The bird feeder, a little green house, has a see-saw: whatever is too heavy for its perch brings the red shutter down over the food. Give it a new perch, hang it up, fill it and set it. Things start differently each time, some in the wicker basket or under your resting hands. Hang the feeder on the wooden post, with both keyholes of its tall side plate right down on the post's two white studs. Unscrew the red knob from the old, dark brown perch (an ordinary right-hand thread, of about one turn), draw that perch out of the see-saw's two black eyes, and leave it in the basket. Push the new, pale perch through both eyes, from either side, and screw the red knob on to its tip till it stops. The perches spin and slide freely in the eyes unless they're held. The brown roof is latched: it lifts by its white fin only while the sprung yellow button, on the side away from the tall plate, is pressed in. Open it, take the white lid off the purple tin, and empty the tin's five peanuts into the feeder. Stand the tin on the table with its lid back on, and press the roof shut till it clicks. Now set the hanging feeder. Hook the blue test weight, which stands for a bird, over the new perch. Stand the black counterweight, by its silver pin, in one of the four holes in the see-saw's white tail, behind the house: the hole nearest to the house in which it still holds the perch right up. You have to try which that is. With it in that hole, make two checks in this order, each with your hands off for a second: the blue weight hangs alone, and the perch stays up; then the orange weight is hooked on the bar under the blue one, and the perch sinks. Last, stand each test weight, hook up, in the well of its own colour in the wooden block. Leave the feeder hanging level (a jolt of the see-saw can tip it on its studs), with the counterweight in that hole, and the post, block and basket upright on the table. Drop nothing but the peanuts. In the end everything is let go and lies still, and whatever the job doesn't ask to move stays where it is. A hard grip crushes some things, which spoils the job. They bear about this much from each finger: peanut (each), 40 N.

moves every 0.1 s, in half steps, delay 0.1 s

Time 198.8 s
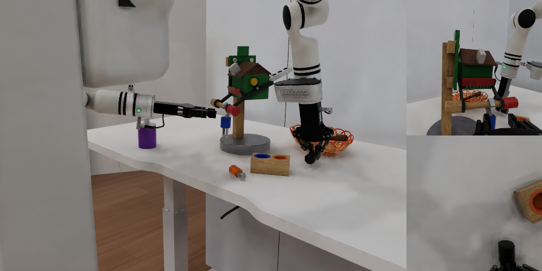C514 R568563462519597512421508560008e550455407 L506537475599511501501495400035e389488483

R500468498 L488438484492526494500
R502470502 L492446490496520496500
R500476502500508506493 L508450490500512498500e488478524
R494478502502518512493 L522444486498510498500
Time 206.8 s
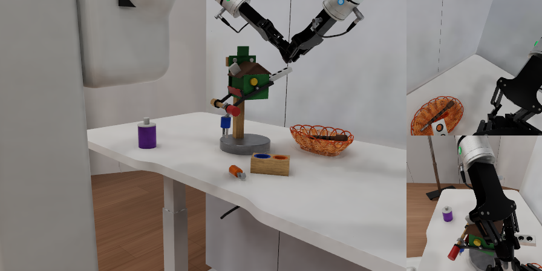C514 R553504468456568559575492565021e558449376 L550501473569564467478475406024e442454517

R500484472496510510500
R480494468490522520500
R476500466488526524520
R476502470490526524520
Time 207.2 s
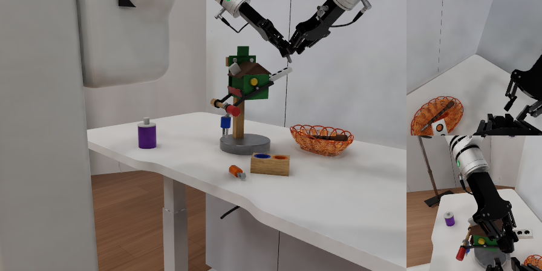C514 R551502462456566561583504556028e557448369 L550501473569564467478475406024e443453517

R476508476492524526513 L500502518506492510490
R476512480492524526500 L500504534512484520490
R474518490494522528500 L503500542518484524490
R474524496496520530500e480542484 L502498540520484524490
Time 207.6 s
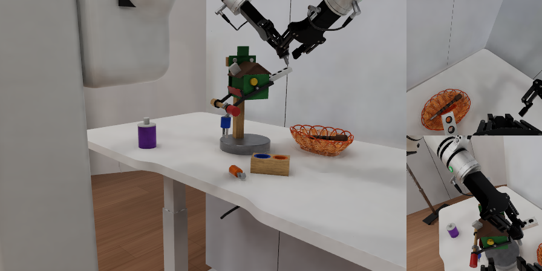C514 R546504459455561565589523540041e554451361 L549502478564574477490478403024e447447515

R472530502496520534500e480550492 L502498540518482524490
R474532504496518534500 L502498538518482524490
R474532506496520534500 L500500538518482526490
R472532506496520534500 L500500532516484526490
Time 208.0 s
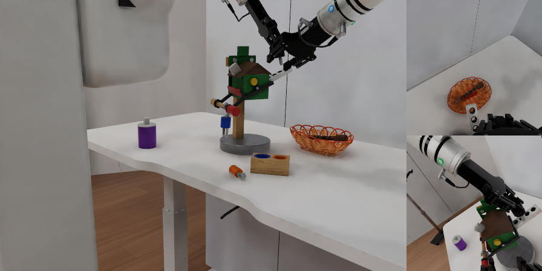C514 R540510459451552570585545527041e550460359 L549503488551586496508490401024e458437509

R474530504496518534500 L500498532516484526490
R476530504496518534500 L500500534516484526490
R474528504496520534500 L502498514510492514490
R474528504496520534500 L502498496
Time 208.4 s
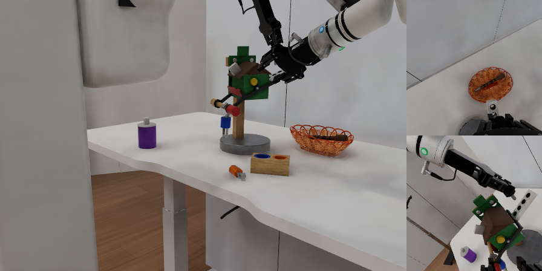C514 R535516460449542576575565514041e545467358 L549502495537593509519501402024e466431501

R476528504498520534500 L500500496
R476528504498520534500e458546497
R474530502496520534500
R476528502496518534500
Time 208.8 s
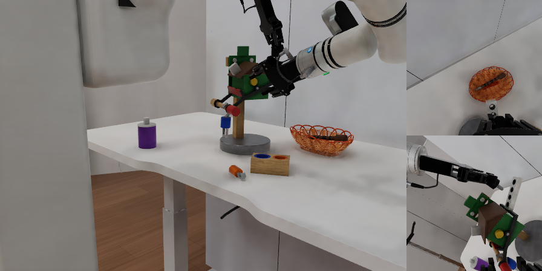C514 R531521461452531582559581504041e538475357 L549503494537593509519502402024e467431499

R478528502496518534500
R476526504496520534500
R474528504496520534500
R476530504498520534500
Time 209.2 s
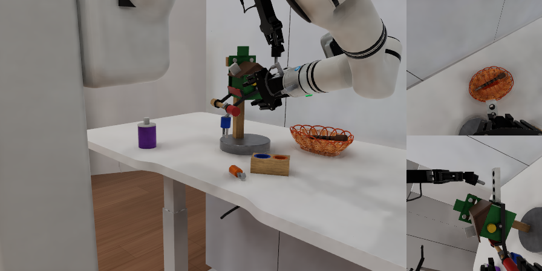C514 R526527462457523587538592495041e530481357 L549503494537593509519502402024e467431499

R484518502498512520500
R486514502498510518500
R488514502498512520500
R484518500498512522500
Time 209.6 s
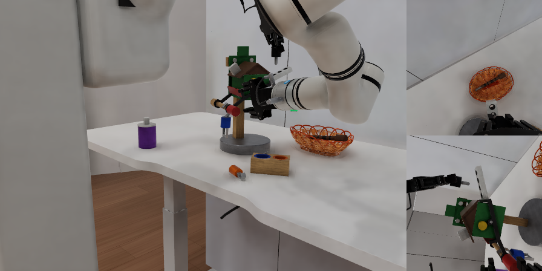C514 R523531462462518591522597491041e525485357 L549503494537593509519502402024e467431499

R490510502500506512500
R492508502500504510500
R492506502500506510500
R490508502498506512500
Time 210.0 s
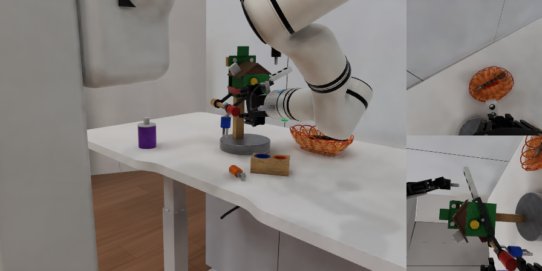C514 R522533463465515592514598490041e521487357 L549503494537593509519502402024e467431499

R492510500498506512500
R492508502500506510500e478512504
R492508502500506510500
R494506502500504508500
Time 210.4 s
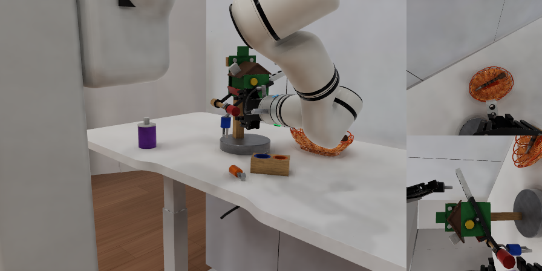C514 R520534463468513594506599489041e518488358 L549503494537593509519502402024e468431499

R498504500
hold
hold
hold
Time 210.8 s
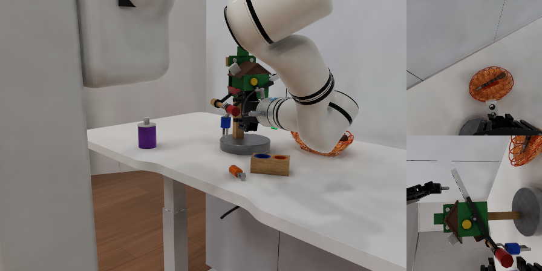C514 R520535463468512594505599488041e517489359 L549503494537593509519502402024e468431499

hold
R498500508
R496504518
R488506536
R483506550
R482492532
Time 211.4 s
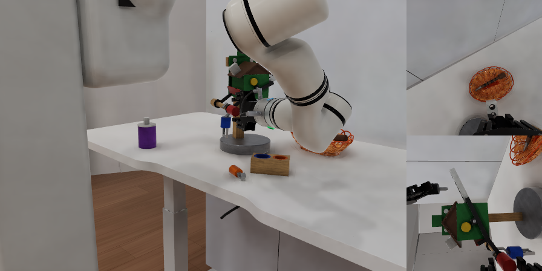C514 R519536469469512594504599489041e517490360 L549503494537593509519502402024e467431499

R486480508
R490476494
R490476492
R492478494 L500516498
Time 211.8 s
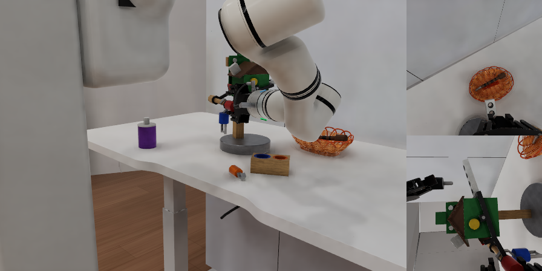C514 R516531470468512594504599489041e515490359 L549503494537593509519502402024e468431499

R494484496 L500530498
R494488496 L500536498
R496490496 L500530500
R496490496 L500524500
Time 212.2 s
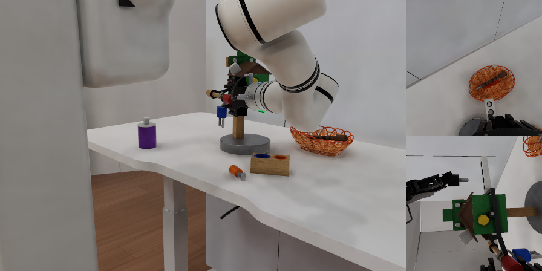C514 R515528470468512594504599489041e515489356 L549508494537593509519502402024e468433499

R498496498 L500514500
L500512500
L500512500
L498514500
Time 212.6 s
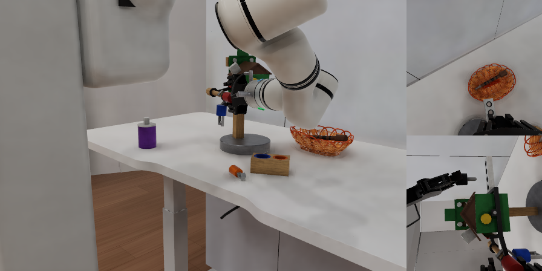C514 R515527469468512594504599489041e515489355 L549510494537593509519502402024e468435499

L500514500
L500514500500498502490
L500514500
L500508498
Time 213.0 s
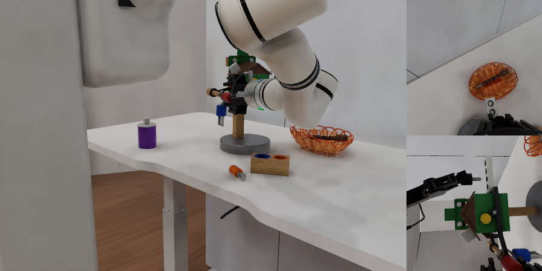C514 R515527469468512594504599489041e515489355 L549513494536593509520502402024e468436499

hold
hold
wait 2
L500504500
L500508502
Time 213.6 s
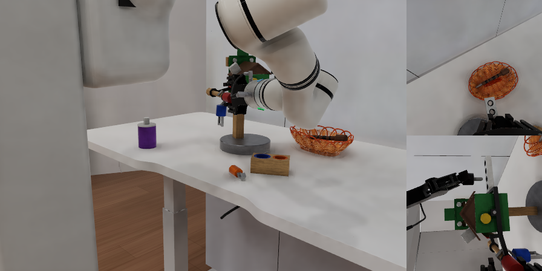C514 R515527469468512594504599488041e515489355 L549513494536593510520503402024e468436498

L500512502498500504490
L500512502
L500508496
L500510494
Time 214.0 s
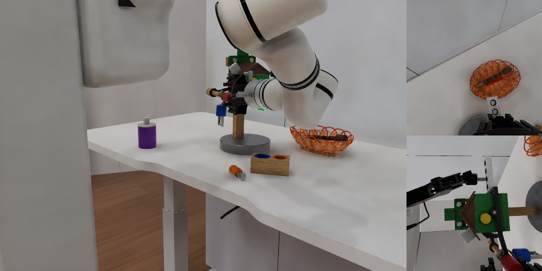C514 R515527469468512594504599488041e515489355 L549516494534594509520502402024e469437497

L500512498
L498514500
L500512500
L498512500
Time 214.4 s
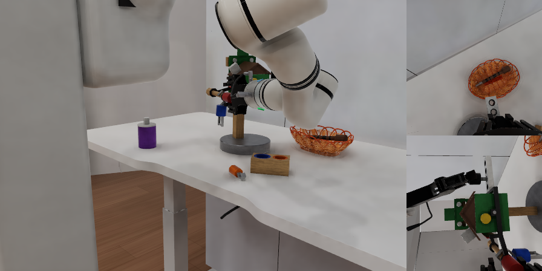C514 R515527469468512594504599488041e515489355 L549518494534593509519502402024e469438497

L498512500
L498512500
L500514500
L500514500
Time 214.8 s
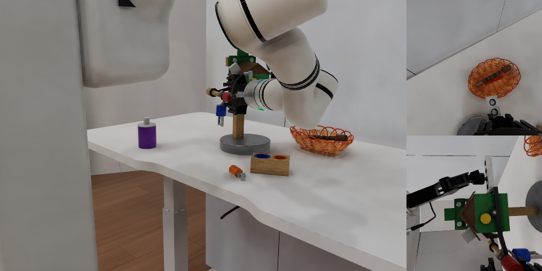C514 R515527469468512594504599488041e515489355 L549520494535593509519502402024e469440497

L498514500
L498508500
L498504500
hold
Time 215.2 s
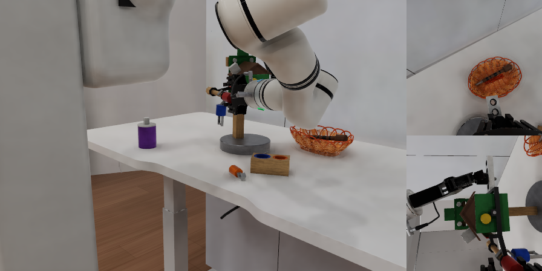C514 R515527469468512594504599488041e515489355 L549521494534593509519502402024e469440497

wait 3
L500502500500500500514
L500502500500500500507
L500500500500500500506
hold
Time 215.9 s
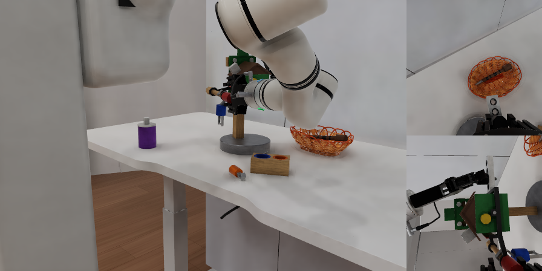C514 R515527469468512594504599488041e515489355 L549522494534594509519502402031e469441497

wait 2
R500504500
R502508502
R502508502
R504506504
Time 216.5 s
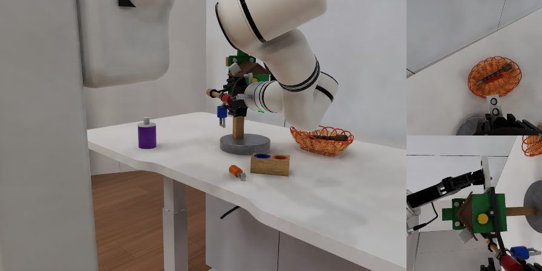C514 R515529469468513594505599488041e515489355 L549522494534594509519502402031e469441497

R502504502
hold
hold
hold
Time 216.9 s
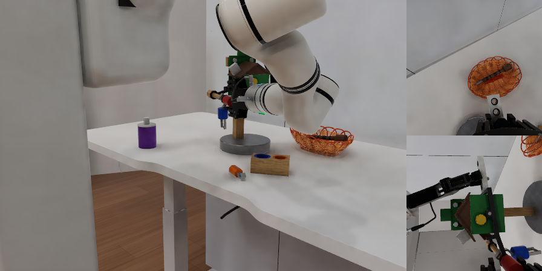C514 R515529469468513594505599488041e515489356 L549522494534594509519502402031e469441497

hold
R500494502
R498492500
R498490498 L502500502
R498494496 L502500502500500498500
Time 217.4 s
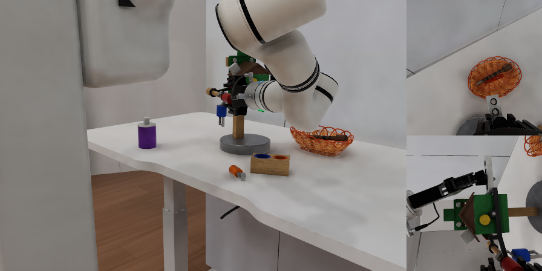C514 R515527470468512594504599489041e515489356 L549522495534594509520502402031e469441497

hold
L500502500498500498500
L500502504500500498469
L500502502500500498469
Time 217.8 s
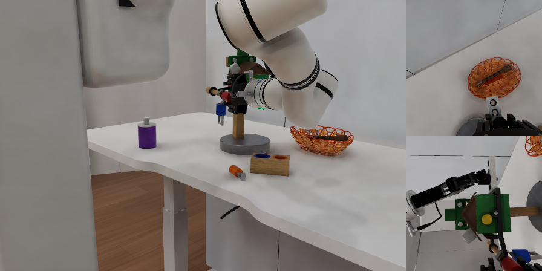C514 R515527470468512594504599489041e515489355 L550521494536593509519502402024e469441497

L502500500500500500477
L500500500500500500477
L500500500500500500477
hold
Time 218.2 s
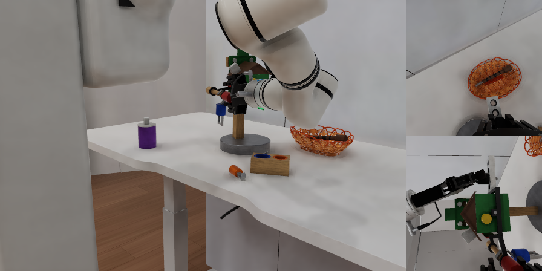C514 R515527469468512594504599489041e515489355 L550521494536593509519502402024e468441498

hold
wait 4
L500496498
L500492498500502502490
L500482498
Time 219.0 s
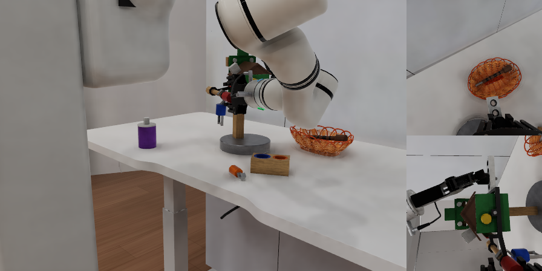C514 R515527469468512594504599488041e515489355 L550521494535593508519501402024e468440497

L502472498
L504466498
L504462498
L510476500
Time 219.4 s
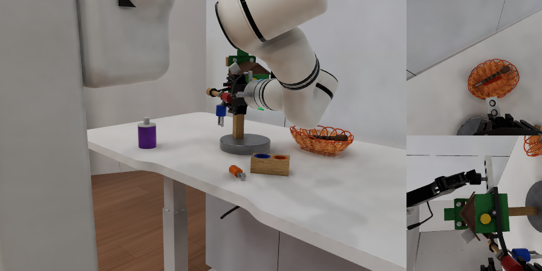C514 R515527469468513594505599488041e515489355 L550516494534594508519501402024e469438497

L514490502
L514500500
L514500496
L514500498
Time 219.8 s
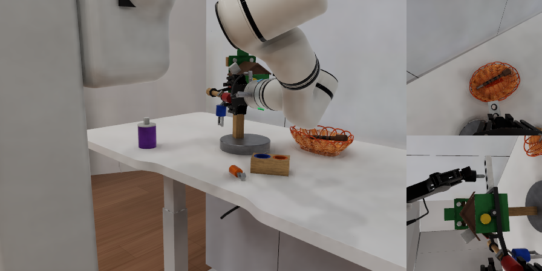C514 R515527469468512594504599488041e515489355 L552515496534594508519502402024e471437495

L514500496
L512500496
L508498494
L506498492
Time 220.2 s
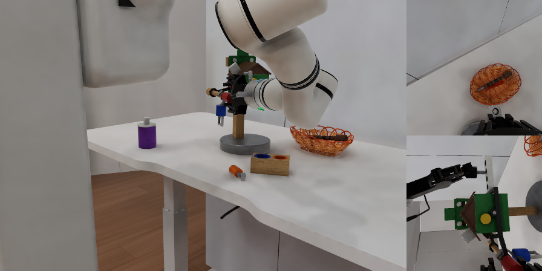C514 R515527469468512594504599488041e515489355 L553515497534593508519502402024e472437493

L504498494
L504498494
L504496494
L504496494
